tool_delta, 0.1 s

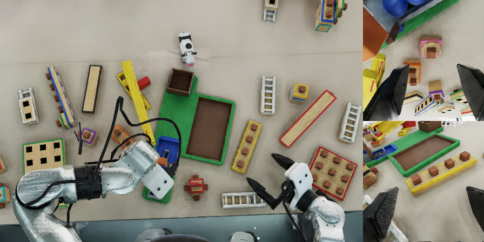R 184 890 170, -69 31 66, 72 19 66, 82. L -109 867 176, -20 97 14, -65 -3 -76, 55. Camera 928, 0 95 31, 100 0 0

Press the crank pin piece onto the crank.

L502502522499500498499
